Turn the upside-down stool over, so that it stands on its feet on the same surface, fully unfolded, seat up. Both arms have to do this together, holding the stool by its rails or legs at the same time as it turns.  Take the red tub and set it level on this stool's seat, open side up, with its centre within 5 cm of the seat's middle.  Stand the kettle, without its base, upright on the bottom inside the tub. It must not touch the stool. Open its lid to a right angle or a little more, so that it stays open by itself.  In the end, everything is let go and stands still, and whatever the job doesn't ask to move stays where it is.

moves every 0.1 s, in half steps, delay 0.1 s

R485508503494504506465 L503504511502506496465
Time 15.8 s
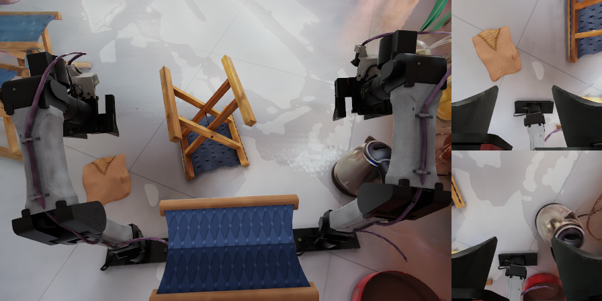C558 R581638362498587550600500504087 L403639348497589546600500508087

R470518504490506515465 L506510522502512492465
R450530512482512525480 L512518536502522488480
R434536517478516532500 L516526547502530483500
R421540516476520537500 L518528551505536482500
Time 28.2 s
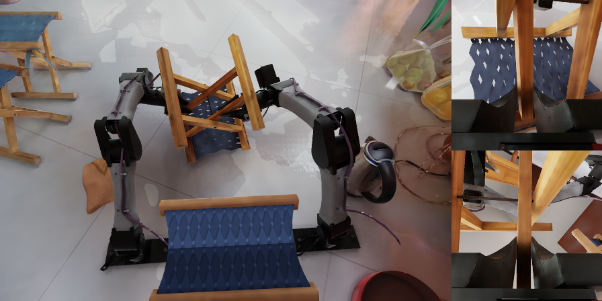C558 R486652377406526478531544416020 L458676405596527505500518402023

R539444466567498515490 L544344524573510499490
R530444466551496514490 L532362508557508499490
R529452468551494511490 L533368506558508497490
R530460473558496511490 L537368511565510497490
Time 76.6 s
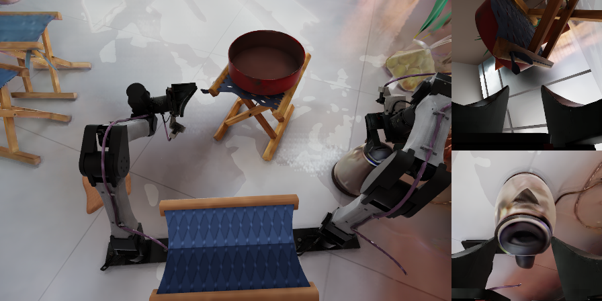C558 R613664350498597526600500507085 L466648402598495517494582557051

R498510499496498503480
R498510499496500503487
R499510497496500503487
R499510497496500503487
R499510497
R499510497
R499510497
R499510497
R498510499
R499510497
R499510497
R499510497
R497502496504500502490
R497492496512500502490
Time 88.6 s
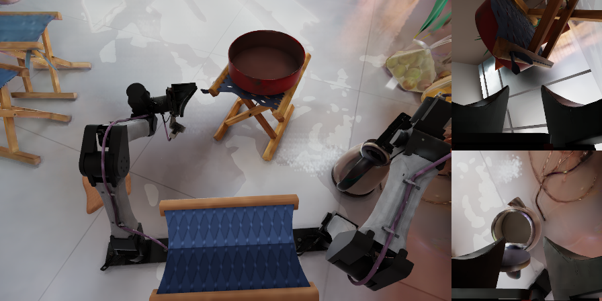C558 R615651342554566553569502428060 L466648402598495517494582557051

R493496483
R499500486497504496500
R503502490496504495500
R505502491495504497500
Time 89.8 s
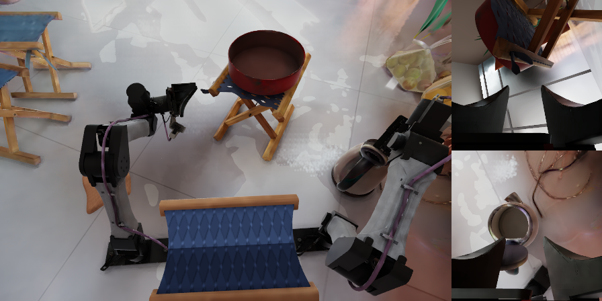C558 R614651339556566550568499426060 L466648402598495517494582557051

R499494502
R499494502
R499494502
R499494502
R500494500
R500496500
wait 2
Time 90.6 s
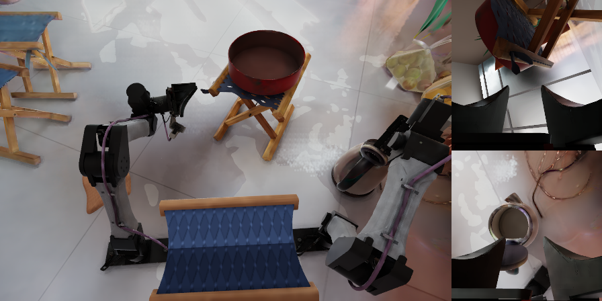C558 R614650339556566551568499426060 L466648402598495517494582557051

hold
R503478504
R506456506
R493436508503500495500
R481432506503502490500
R456450492506504489500
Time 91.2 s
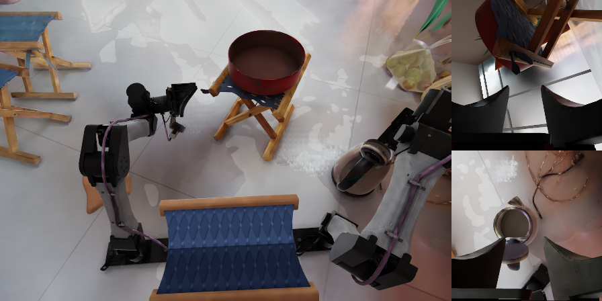C558 R613643340556565552569499427060 L466648402598495517494582557051

R445468480507508490500
R457486475508510493500
R470482475513514489500
R472484476512516486500
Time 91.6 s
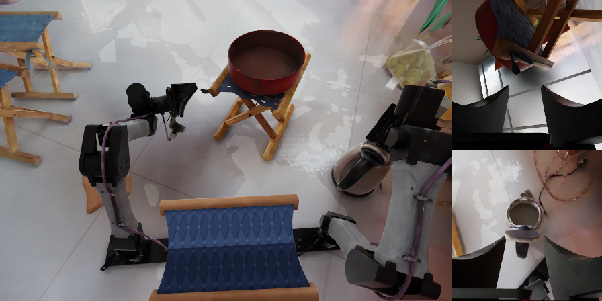C558 R602638339556562556572498430060 L466648402598495517494582557051

R469496477513514484500
R477502479517516482500
R487518466518514483500
R490536456517510484500
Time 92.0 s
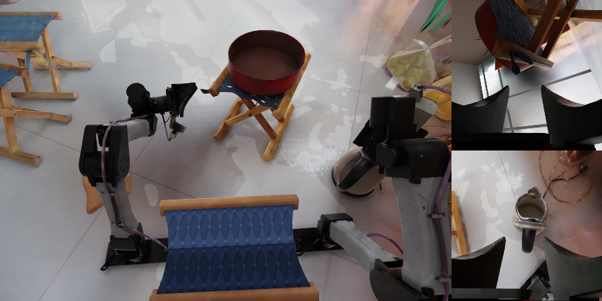C558 R593637335557554562574497433060 L466648402598495517494582557051

R502552462524506486500
R512558474534504487500
R524564497532510483500
R529562518528516477500
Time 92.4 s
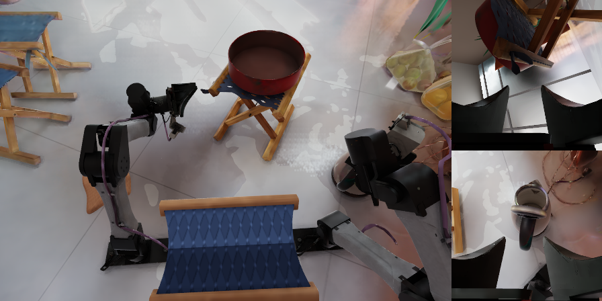C558 R591646330556541572577505436060 L466648402598495517494582557051

R534572521517522473500
R536584513504522468500
R533564502496516473500
R531560494493514476500
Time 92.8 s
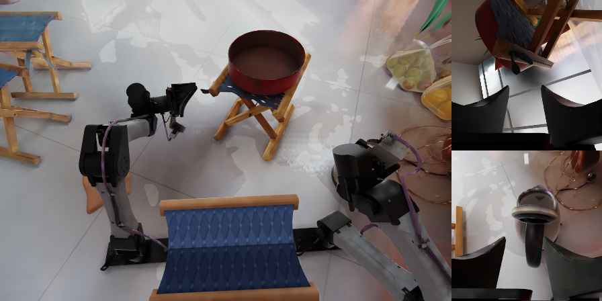C558 R593657335564528571572508431060 L466648402598495517494582557051

R525558491494510481500
R520564493492510485500
R520556493491510486500
R517542493493508487500
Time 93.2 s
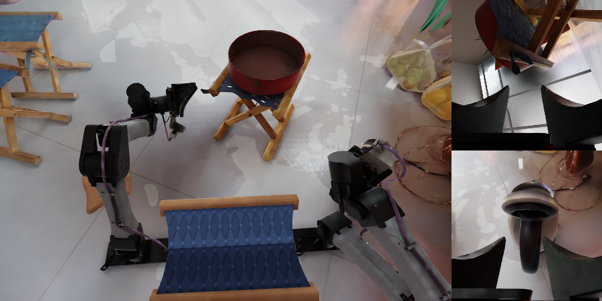C558 R595664335567525569571505429060 L466648402598495517494582557051

R515538492494506490500
R514536491494506490500
R513536493493506492500
R511536492493506492500
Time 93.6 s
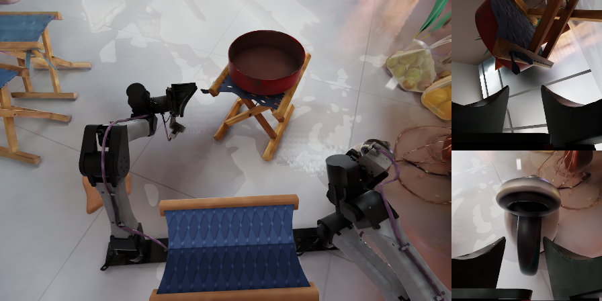C558 R595667335568524569570504429060 L466648402598495517494582557051

R511534492493506492500
R510534494495506493500
R510532494497506494500
R510526494497504494500
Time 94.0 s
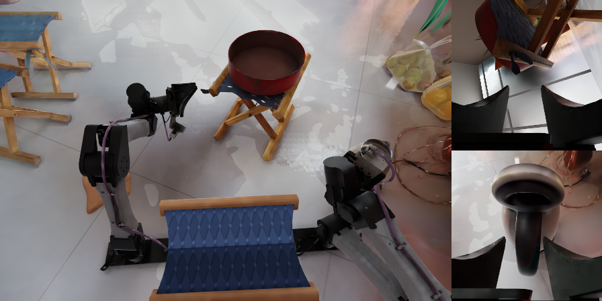C558 R596670335569524568570502429060 L466648402598495517494582557051

R508520493497504494500
R508516493495504493500
R510518494495506493500
R510518494495506493500
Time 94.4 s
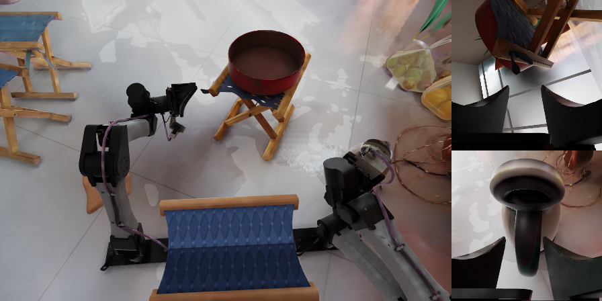C558 R596671335569524569570504429060 L466648402598495517494582557051

R510518494494504494500
R507514495496504495500
R505506496
R504504497
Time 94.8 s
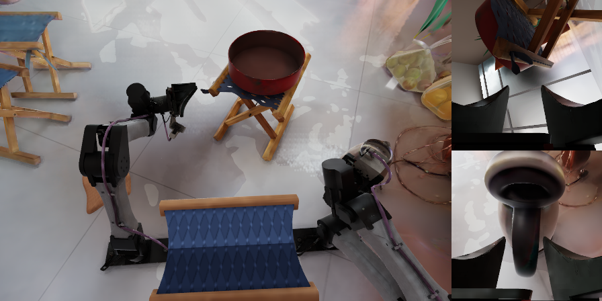C558 R597673335571523567569501427060 L466648402598495517494582557051

hold
hold
hold
hold
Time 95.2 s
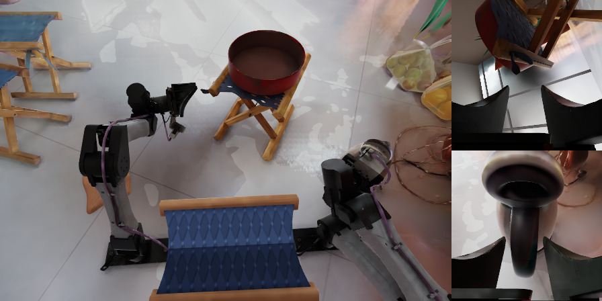C558 R597673335571523567568500427060 L466648402598495517494582557051

R503512504
R506522506
R507526504498500499500
R504524505494498499500
R501522507496496500500
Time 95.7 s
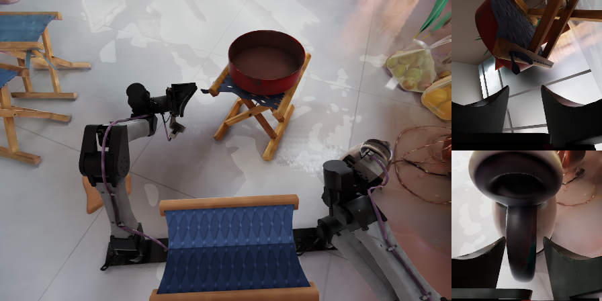C558 R598676335573522564566501425060 L466648402598495517494582557051

R498520508496496500500
R498520508496494500500
R498518508496496503500
R499516506496496503500
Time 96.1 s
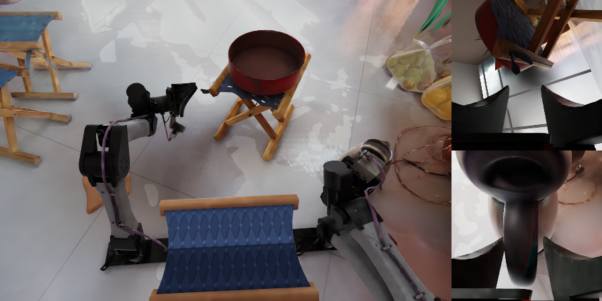C558 R599679335574522563565500424060 L466648402598495517494582557051

R496510507498494504500
R494506506499494502500
R493504505499494502500
R493502505499494502500
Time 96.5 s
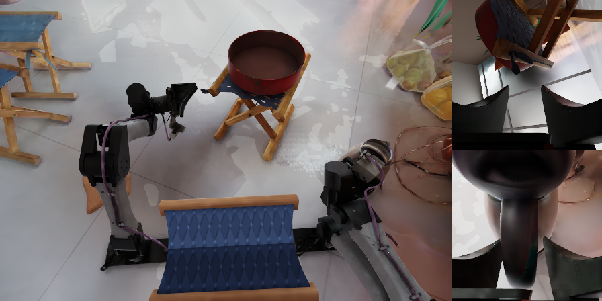C558 R600680336574523563565499424060 L466648402598495517494582557051

R493502505501494503500
R493502505501494503500
R494502506
R495500504
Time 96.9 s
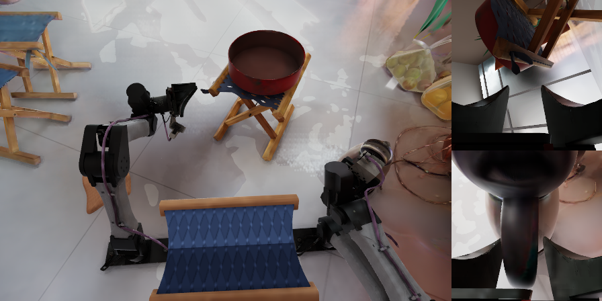C558 R600680336574523564566500425060 L466648402598495517494582557051

R496500503
hold
R500500500500500500460
R500500500500500500460
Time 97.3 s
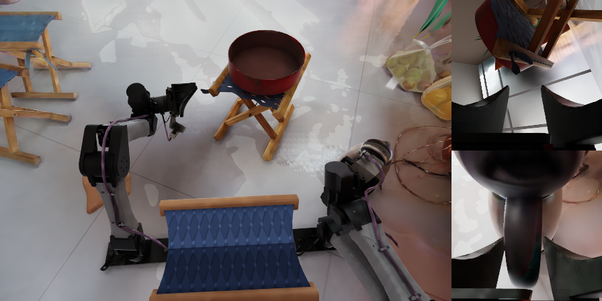C558 R599681336572523565567500426051 L466648402598495517494582557051

R500500500500500500460
R500500500500500500467
R500500500500500500467
R500500500500500500467
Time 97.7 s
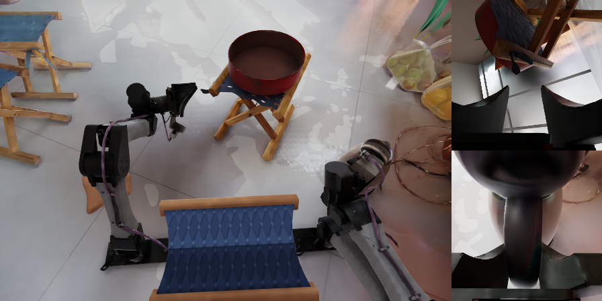C558 R599681336572523565567500426033 L466648402598495517494582557051

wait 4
R500470500
R500442500
R491398516500494500490
R486360534504490500490
R480332553513486500490
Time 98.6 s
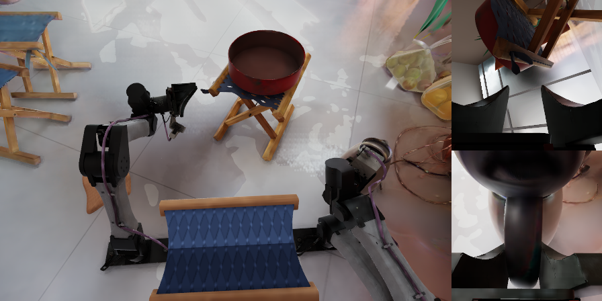C558 R598677337569529566570494429033 L466648402598495517494582557051

R491360538520494502490
R496350541523496499490
R506382523520504497490
R511394513522508498490
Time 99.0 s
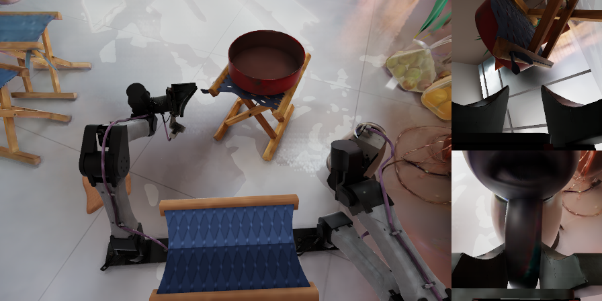C558 R593665344561532572577493437033 L466648402598495517494582557051

R514418503523510499490
R517422498523512499490
R519422499526512498490
R519422499526514498490
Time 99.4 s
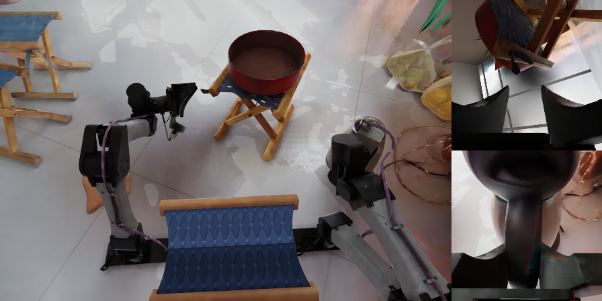C558 R592663346560533573579492439033 L466648402598495517494582557051

R520426497523514499490
R519440494519514499490
R514462494513510498490
R509484496505506498490
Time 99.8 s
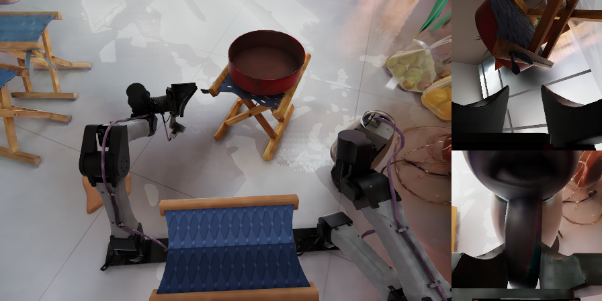C558 R594654346563526573576498435033 L466648402598495517494582557051

hold
hold
R496502503
R496502503
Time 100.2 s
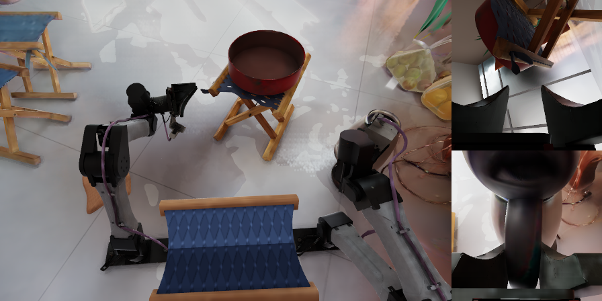C558 R595653345565524572574498433033 L466648402598495517494582557051

R488462527499492502490
R480422550499484502490
R475390571502480501490
R471392580499474502490
R468398585499470502490
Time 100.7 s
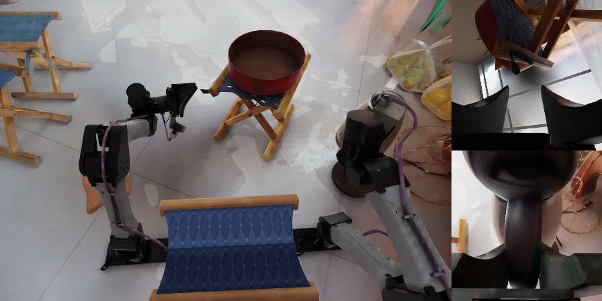C558 R594639353563524574576498436033 L466648402598495517494582557051

R467400587497468501490
R465404590497466501490
R464404592497464501490
R462404595497462501490
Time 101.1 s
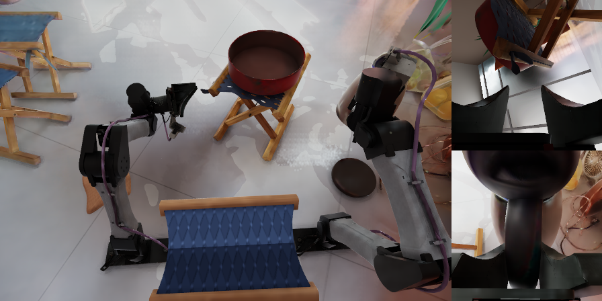C558 R591619369555525580583498444033 L466648402598495517494582557051

R461402597499460502490
R463406598501458503490
R462408595504458502490
R463414589506458501490
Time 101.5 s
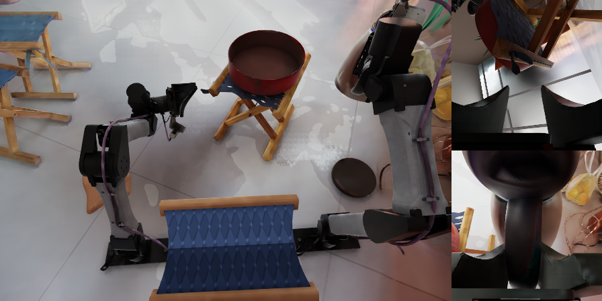C558 R590604383546526585588497453033 L466648402598495517494582557051

R461418586508458502490
R462432570511460501490
R463444560512462502490
R466466534508470502490
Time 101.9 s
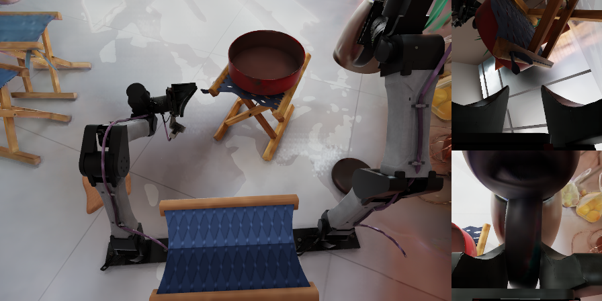C558 R588592396535524591593498464033 L466648402598495517494582557051

R469480515506476501490
R470490504504480502490
R474490502504482502490
R475490500504482502490
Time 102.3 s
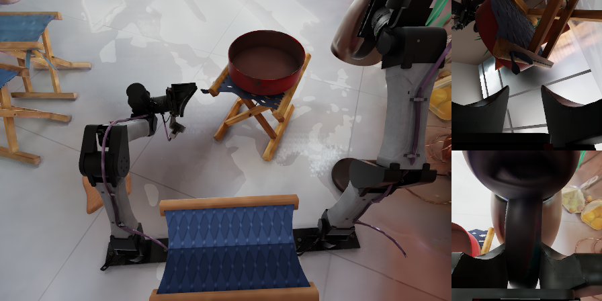C558 R587590399531523592595498469033 L466648402598495517494582557051

R475490500504484502490
R477490501504486502490
R482490499504488502490
R488490498504492502490
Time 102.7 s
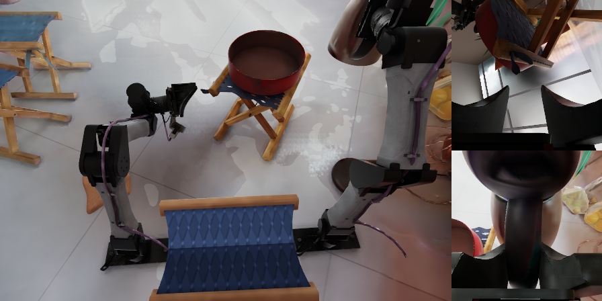C558 R585591400526523594597499474033 L466648402598495517494582557051

R491490495504496502490
R497490496
R501490494
R500490496
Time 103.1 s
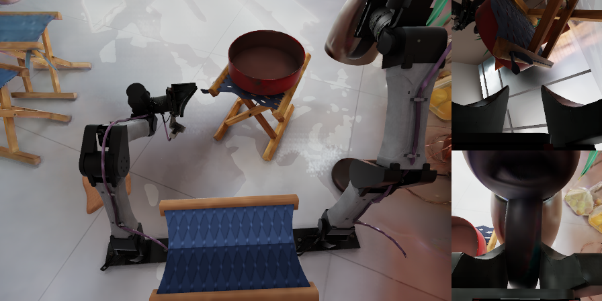C558 R584590400523523595597500476033 L466648402598495517494582557051

R500494496
R500496496
hold
hold
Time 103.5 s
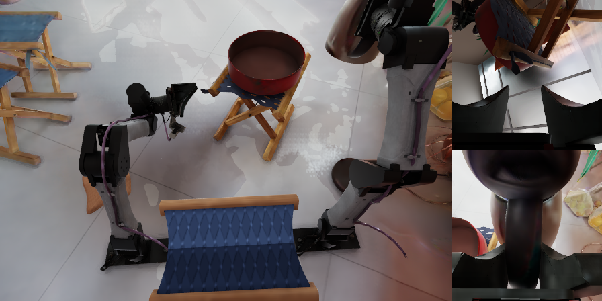C558 R584589400523522595597500476033 L466648402598495517494582557051

R475498496500494500490
R449496493500488500490
R426492490500482500490
R407488486502476501490
R408482485504476500490
R414484487504478500490
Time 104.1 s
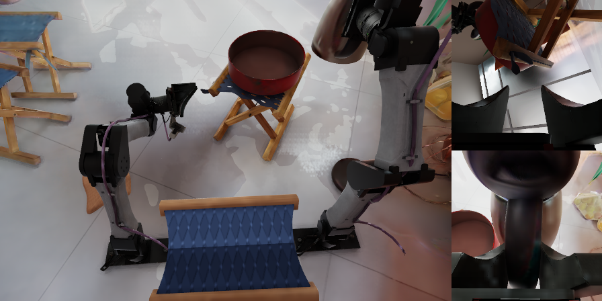C558 R572589399514522597599500486033 L466648402598495517494582557051

R415486486504478500490
R417486485504480500490
R418490488503480499490
R417492489503480499490
